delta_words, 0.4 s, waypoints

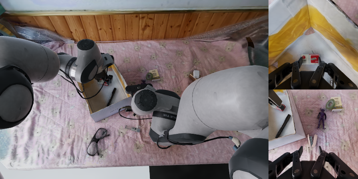R 24 782 309, -4 95 30, 99 0 12, 61. L -186 825 500, 3 99 10, 95 0 -30, 59. Camera 845, 0 88 48, 100 0 0

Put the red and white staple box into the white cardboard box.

R right 1 down 43 away 17 close 1 L right 2 away 1 tipaway 0 close 40
